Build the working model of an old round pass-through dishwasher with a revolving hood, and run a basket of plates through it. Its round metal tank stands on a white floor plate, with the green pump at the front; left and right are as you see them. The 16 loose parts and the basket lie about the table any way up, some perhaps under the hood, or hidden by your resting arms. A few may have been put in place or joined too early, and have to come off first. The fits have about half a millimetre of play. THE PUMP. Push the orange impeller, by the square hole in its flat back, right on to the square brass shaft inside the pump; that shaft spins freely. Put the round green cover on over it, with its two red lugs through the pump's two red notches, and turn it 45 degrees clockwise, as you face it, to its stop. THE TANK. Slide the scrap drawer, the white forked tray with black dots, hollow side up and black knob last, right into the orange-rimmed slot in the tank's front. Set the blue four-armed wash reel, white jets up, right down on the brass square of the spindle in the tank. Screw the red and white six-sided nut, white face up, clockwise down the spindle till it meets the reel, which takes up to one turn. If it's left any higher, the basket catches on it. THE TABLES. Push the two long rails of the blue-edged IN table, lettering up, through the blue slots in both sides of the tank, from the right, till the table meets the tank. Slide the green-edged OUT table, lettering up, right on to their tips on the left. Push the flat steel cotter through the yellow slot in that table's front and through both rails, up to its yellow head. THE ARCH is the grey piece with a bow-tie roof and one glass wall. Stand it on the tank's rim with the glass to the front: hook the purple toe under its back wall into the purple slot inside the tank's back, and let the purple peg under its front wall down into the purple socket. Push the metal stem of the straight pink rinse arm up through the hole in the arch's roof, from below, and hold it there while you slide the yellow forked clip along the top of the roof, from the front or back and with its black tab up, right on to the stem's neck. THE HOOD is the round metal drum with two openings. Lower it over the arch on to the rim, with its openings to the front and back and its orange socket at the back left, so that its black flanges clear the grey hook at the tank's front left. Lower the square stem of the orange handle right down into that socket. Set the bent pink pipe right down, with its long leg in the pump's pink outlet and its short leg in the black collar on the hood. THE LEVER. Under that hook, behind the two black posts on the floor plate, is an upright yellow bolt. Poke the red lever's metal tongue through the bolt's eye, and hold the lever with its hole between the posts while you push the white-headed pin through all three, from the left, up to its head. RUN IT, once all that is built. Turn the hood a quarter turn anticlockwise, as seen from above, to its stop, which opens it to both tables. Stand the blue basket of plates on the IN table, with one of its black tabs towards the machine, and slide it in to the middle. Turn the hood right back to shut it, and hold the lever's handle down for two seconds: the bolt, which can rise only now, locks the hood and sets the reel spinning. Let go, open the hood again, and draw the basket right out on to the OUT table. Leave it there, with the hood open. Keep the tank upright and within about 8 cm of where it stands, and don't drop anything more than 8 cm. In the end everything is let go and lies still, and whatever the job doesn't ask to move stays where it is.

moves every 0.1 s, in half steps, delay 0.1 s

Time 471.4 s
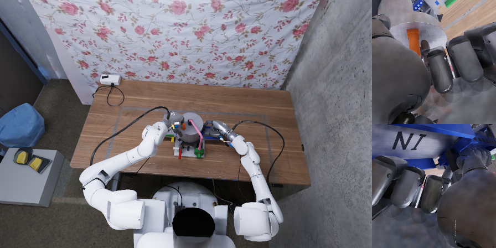C559 R537782412431572505494501400009e603755288 L501758398500600500507500600057e407733321

R506500502
R504500502
R504500502
R510500502
R516500501
R518500501
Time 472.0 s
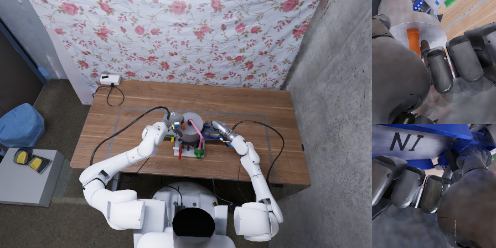C559 R537782411430572504495501400009e603755288 L501758398500600500507500600057e407733321

R514500503
R510500502
R508500502
R508500502
R508500502
R508500502
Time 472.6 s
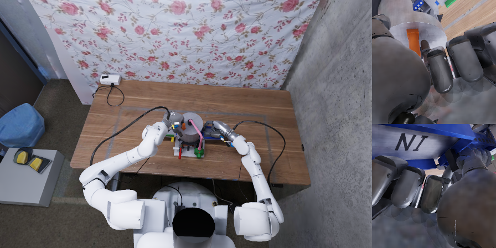C559 R538782411431572504495501400009e603754288 L501758398500600500507500600057e407733321

R506500502
hold
hold
hold
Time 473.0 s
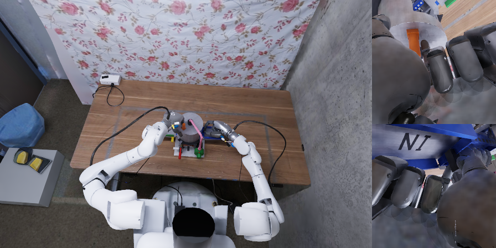C559 R539782412431572504494501400009e603754288 L501758398500600500507500600057e407733321

hold
R492500502
R484500503500502498493
R476500503
R470500499
R470502499
R472502499
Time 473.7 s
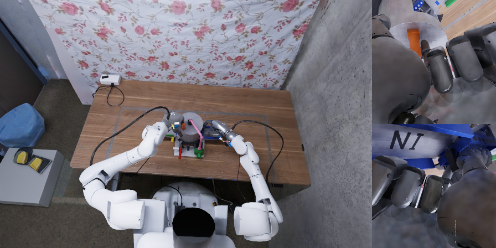C559 R536782412432573505493501400009e602755288 L501758398500600500507500600057e407733321

R478502499
R480502499
R478504499
R480504499
